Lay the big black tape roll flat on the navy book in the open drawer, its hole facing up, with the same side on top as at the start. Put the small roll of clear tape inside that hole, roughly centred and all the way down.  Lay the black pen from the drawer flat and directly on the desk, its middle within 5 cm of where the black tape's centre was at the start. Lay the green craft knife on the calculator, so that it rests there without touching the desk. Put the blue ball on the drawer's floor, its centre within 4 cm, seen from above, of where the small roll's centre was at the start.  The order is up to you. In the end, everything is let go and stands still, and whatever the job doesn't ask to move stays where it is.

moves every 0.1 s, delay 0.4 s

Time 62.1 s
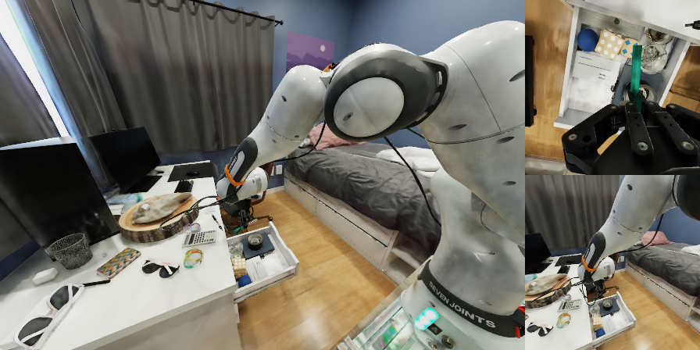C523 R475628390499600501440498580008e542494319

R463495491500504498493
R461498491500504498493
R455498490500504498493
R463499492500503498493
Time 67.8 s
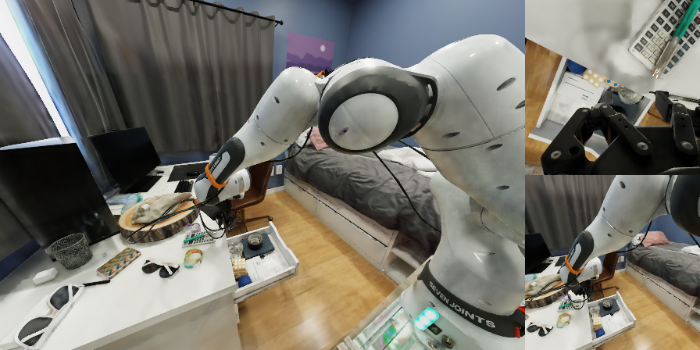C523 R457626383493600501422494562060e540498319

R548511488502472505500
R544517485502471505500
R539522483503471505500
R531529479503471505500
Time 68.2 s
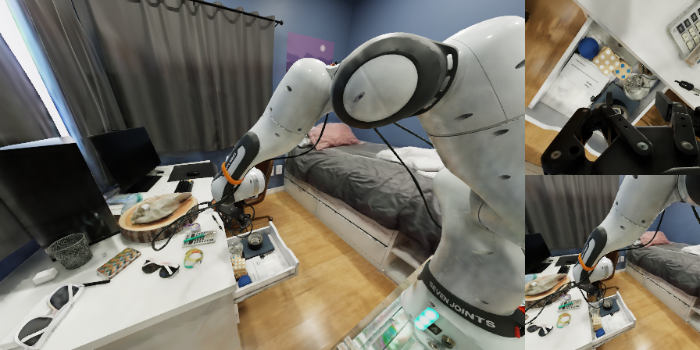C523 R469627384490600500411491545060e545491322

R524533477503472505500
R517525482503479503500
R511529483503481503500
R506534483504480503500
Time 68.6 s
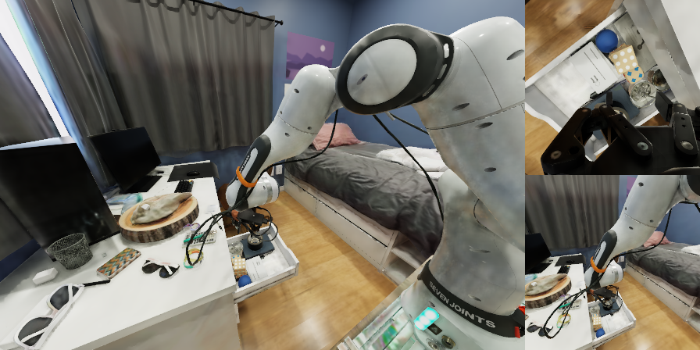C523 R479635382486599498403487518060e549489328

R504534483504481503500
R504539482504481503500
R502542483504480503500
R500539485503481503500
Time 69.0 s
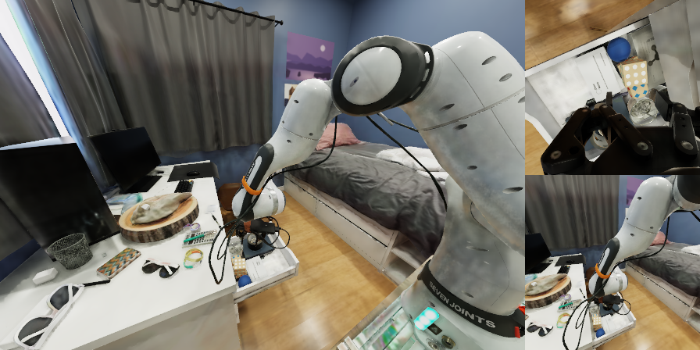C523 R483643376483598495402483497060e550492334

R497542486503480503500
R494544487504478504500
R494539489504480504500
R493538491504485503500
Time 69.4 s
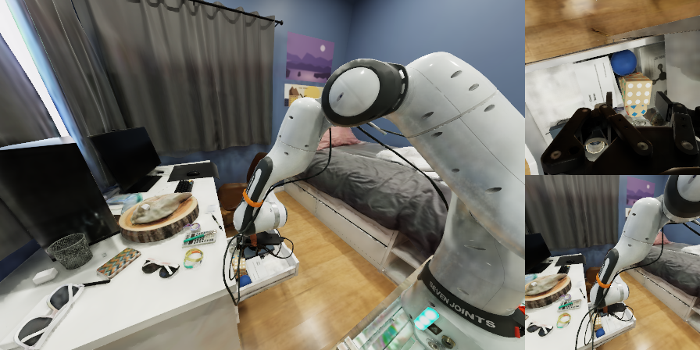C523 R483654370481598492404480480060e548498340

R492534494504490502500
R491530495504493501500
R492524496503494501500
R493521497504495501500
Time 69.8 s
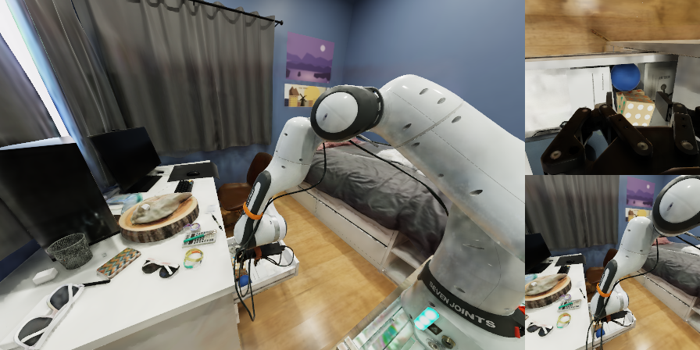C523 R482666365480597490410478463060e546508345

R494518497504496501500
R495516497504496501500
R496514497504496500500
R496513497504495500500
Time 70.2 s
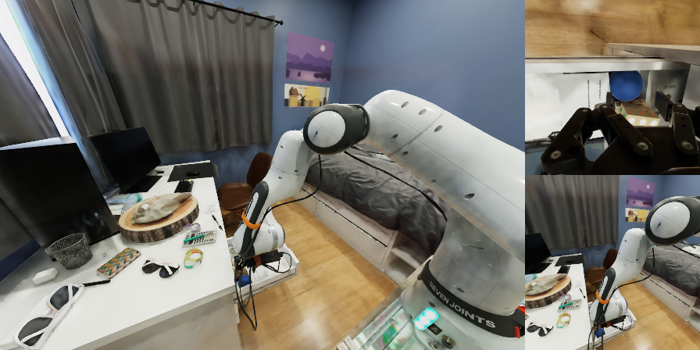C523 R480674364480597489411477460060e544515347

R496512497504495500500
R497512498504496500500
R499510498504496500500
R500508499504496500500
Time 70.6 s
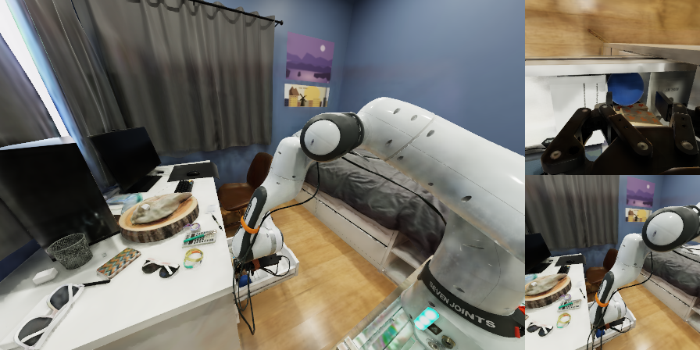C523 R478678363479597488411476460060e543519348

R501506499504496499500
R501504499504496499500
R502503498504496499500
R503503498504496499500
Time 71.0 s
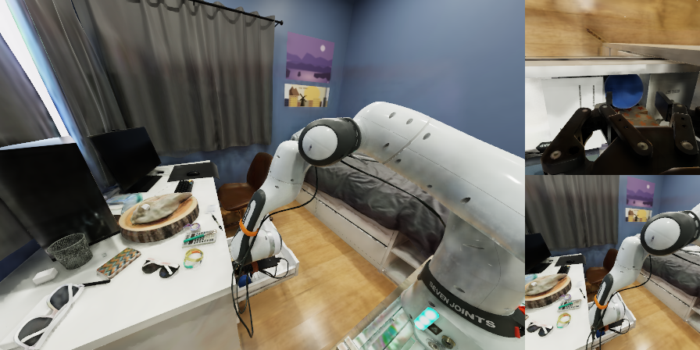C523 R477680363479597488412476460060e542522348

R503503499504496499500
R504502500503498499500
R504501500
R503499501
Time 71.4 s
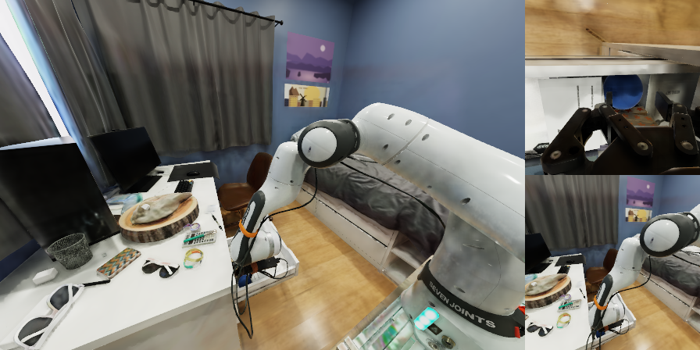C523 R476681362479597488412476459060e541523347

R503498500
R502498500
R502498499
R502498499
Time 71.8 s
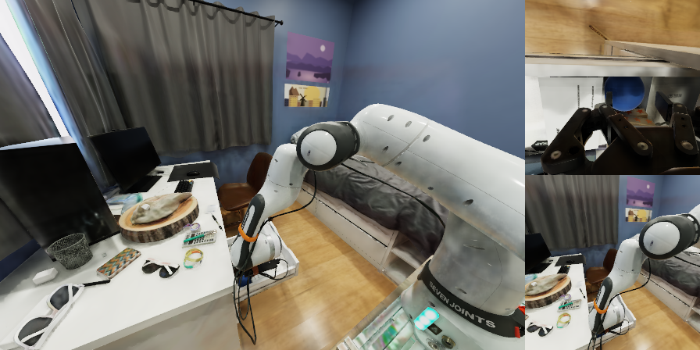C523 R476682362480597491413478456060e540523346

R501498499
R501497499
R500497499
R500497500
R500497500
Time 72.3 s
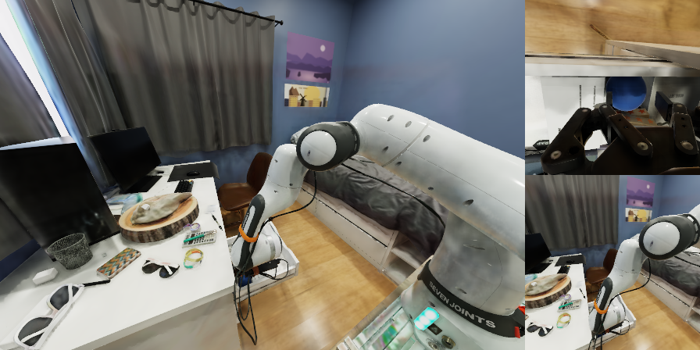C523 R477682363480598491413478456060e540523346

R500497500
hold
hold
hold
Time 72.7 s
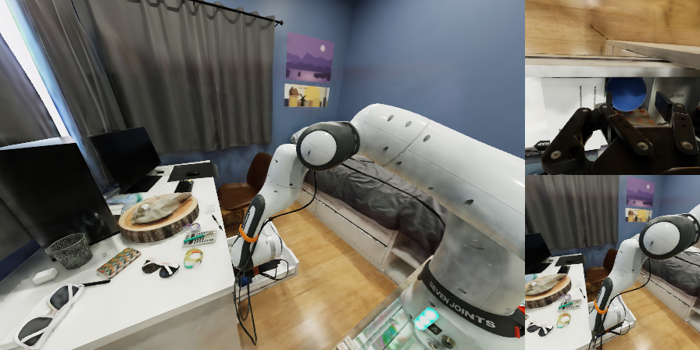C523 R477682363480598491413478456060e540523346

hold
hold
R499505499
R497509499
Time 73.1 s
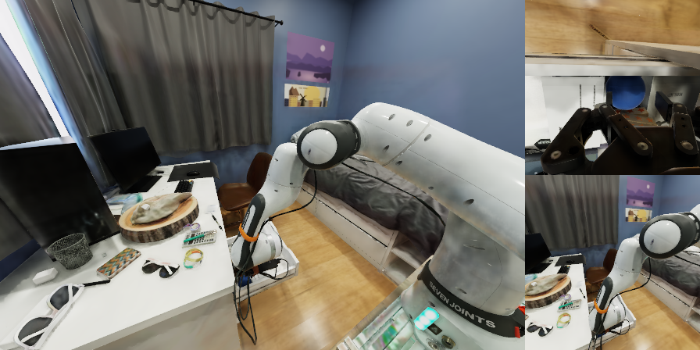C523 R477681362480598491413478456060e540523346

R495510498
R493510497
R491511497
R489511497
R489514497
R490517497
R491517498
R491519499
R491519499
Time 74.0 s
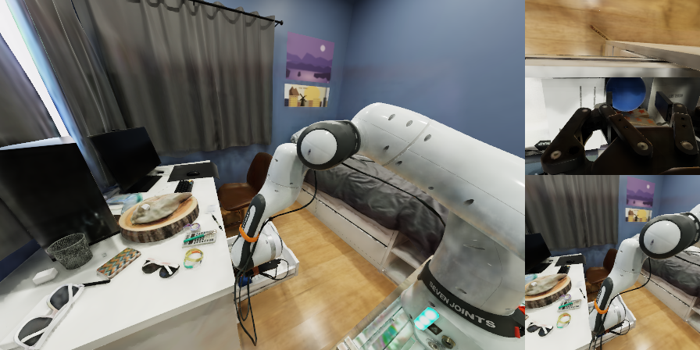C523 R477681362480598491413478456060e540523345

R491518500
R491516500
R490513500
R490511500
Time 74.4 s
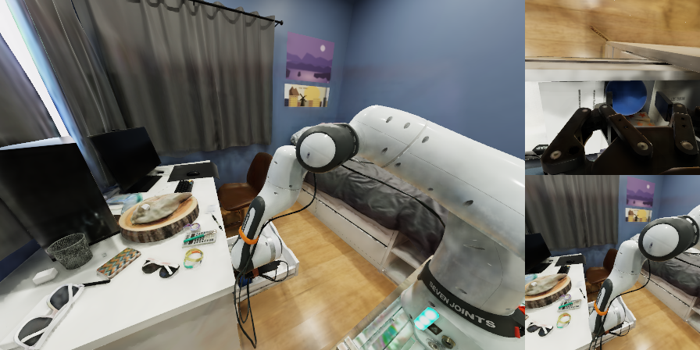C523 R477683362480598491413478457060e540525345

R491511500
R491511500
R493510499
R495508499
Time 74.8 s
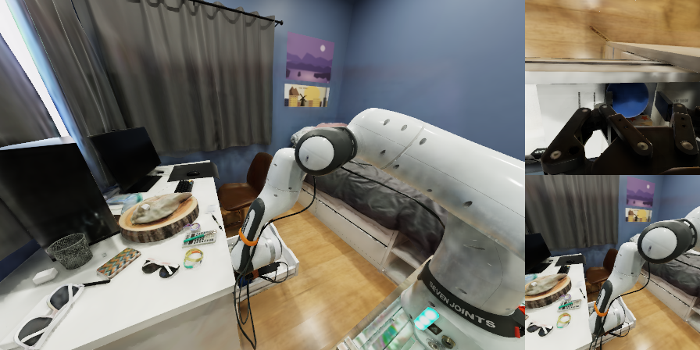C523 R477685362480598491413478457060e540527346

R497504500
R499501501
R500499502
R501497501
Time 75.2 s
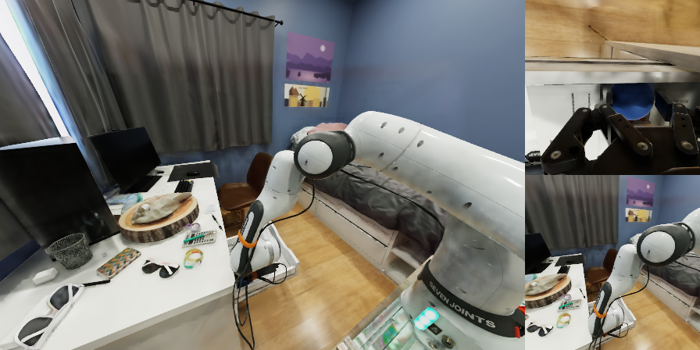C523 R475687361480597491413478456060e539529345

R501497501
R501498500
R501498500
R501498500
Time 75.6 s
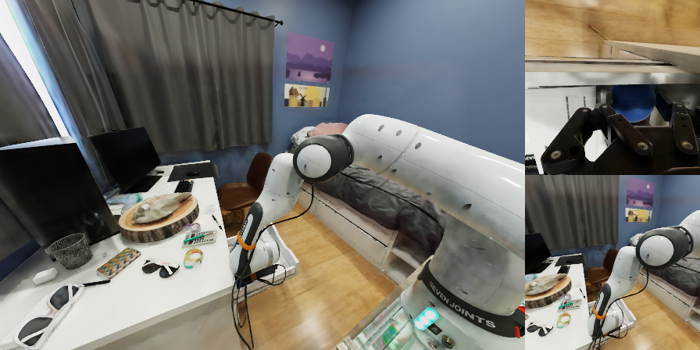C523 R474688361480597491413478456060e539530345

R501497500
R501497500
R501497500
R501497500500500500460
R501498499500500500460
R501498499500500500460
R502498499500500500460
R502498499500500500460
R502499499500500500460
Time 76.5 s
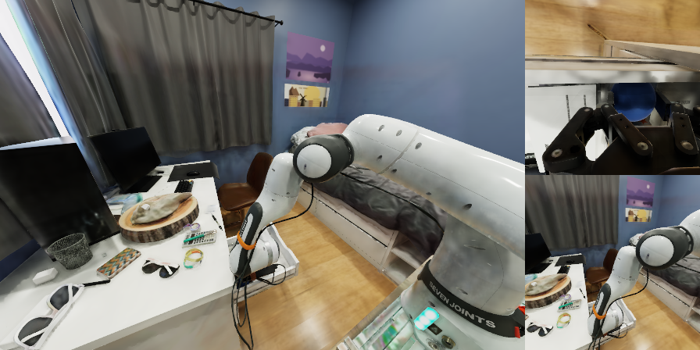C523 R474688362480598491413478456051e539530345

R502499499
R501499499
hold
hold
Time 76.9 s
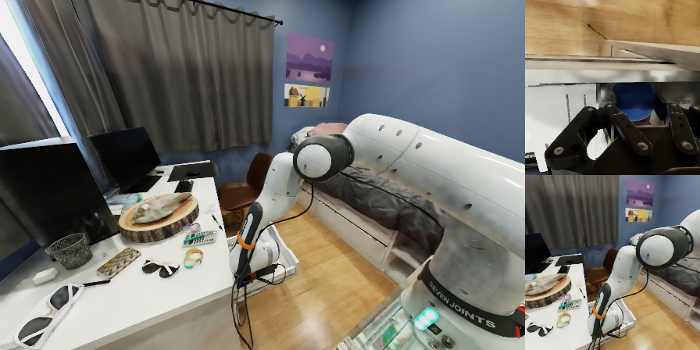C523 R474688362480598491413478456051e539530345

R501489500
R502478500
R507464499
R512453498
R516454496
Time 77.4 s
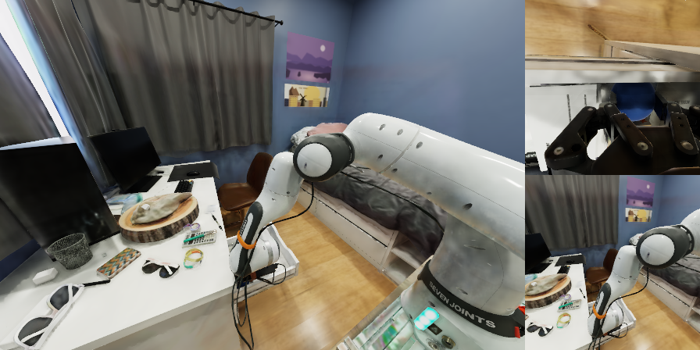C523 R474687362480598491413478456051e539528345

R519459495
R516474495
R511486497
R505494498
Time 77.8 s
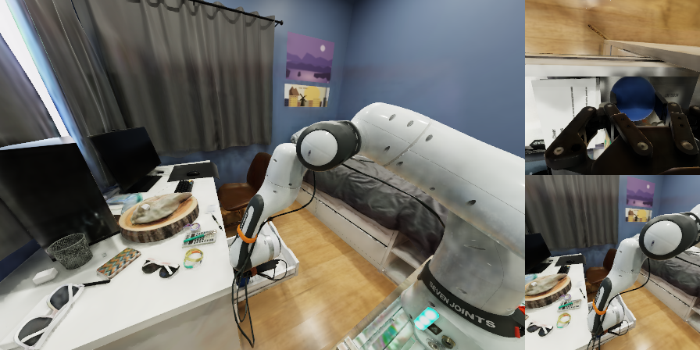C523 R475679362480598492413478456051e540521344

R501499499
hold
R498500501
R498500503
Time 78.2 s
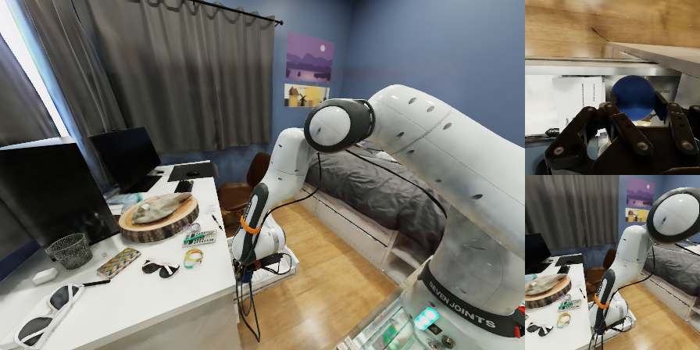C523 R480671361481598492413479456051e542512343

R498500502
R499501501
hold
hold
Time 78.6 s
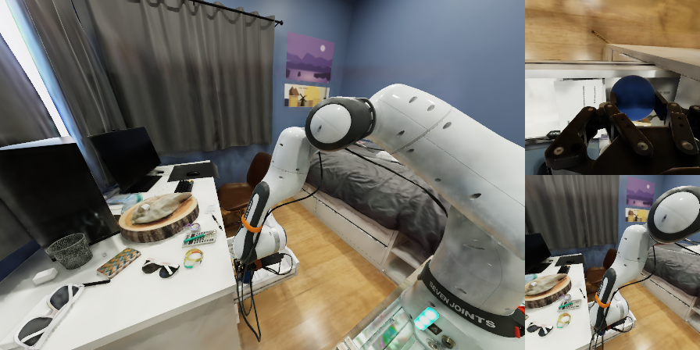C523 R480670360480598491412478457051e543512344

hold
R500502501
R500502501
R510491509501500498490
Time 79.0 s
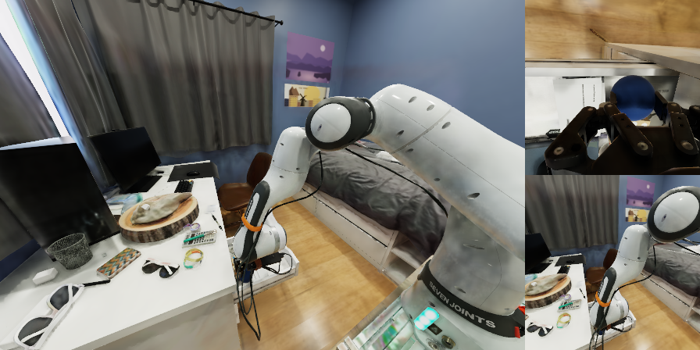C523 R480670360480597491413478457051e544512345

R521480517502501496490
R531473524502502494490
R537467527502502493490
R539465525501502492490
R531470516501501493490
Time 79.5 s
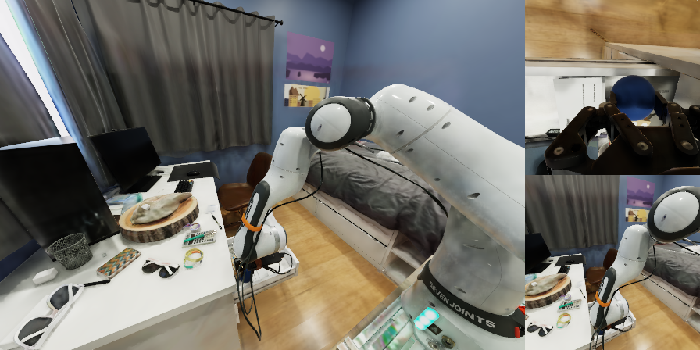C523 R480670361480598491413478456051e544511345

R532481515501501493490
R534492516501501492490
R539500520501501491490
R531501516501501492490
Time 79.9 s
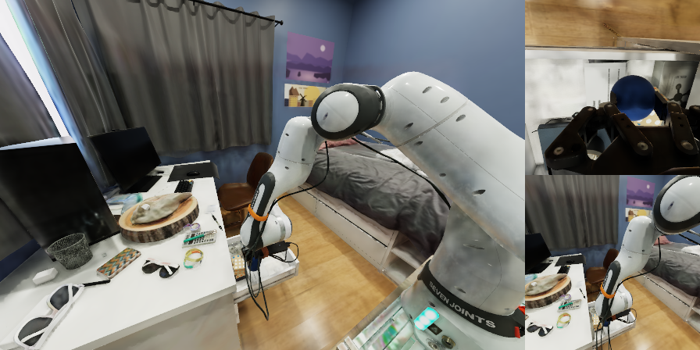C523 R489664371484599495411483458051e547505344

R527509516501502493490
R524518515501502493490
R526527516501502493490
R520526514501501494490
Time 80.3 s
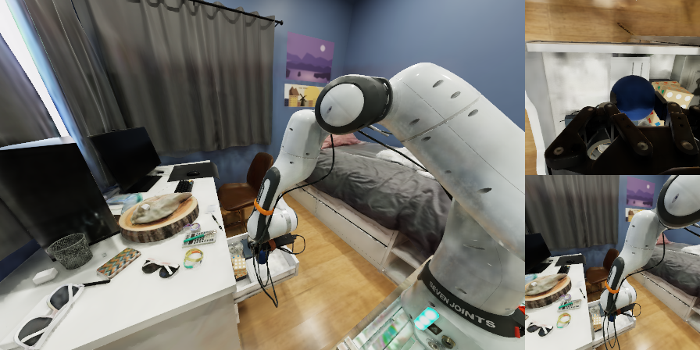C523 R499662377490599497409489459051e548501344

R515532515501501494490
R509534516502501496490
R507535517502501496490
R503528515502501497490
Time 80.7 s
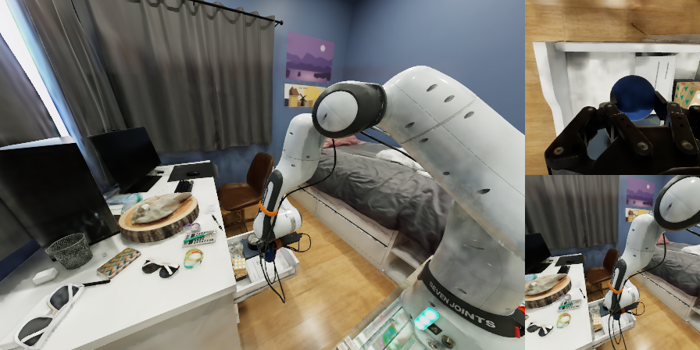C523 R508666381495600498408495460051e548504345

R500526513
R496523511
R495521510
R495519509
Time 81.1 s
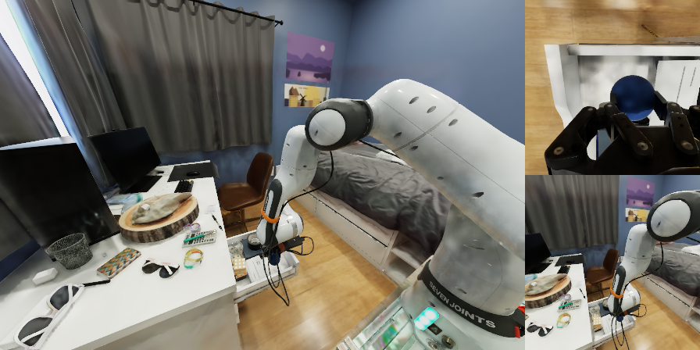C523 R513675384499600498408498461051e546510347

R495517509
R495514508
R495512508
R495512508
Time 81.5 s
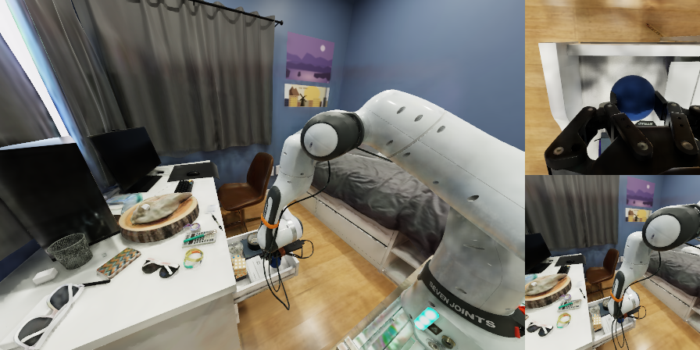C523 R514681385500600499408500461051e544516348

R495510507
R495510507
R495509507
R495507507501501500520
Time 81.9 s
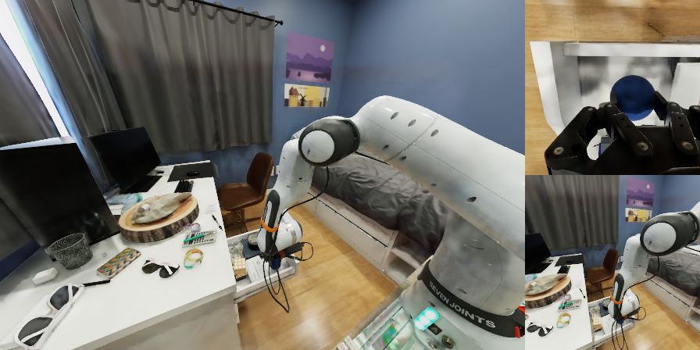C523 R514684385501600499408500461051e544519349

R495506507501501500520
R495504506501501500520
R495503506501501500512
R495503506
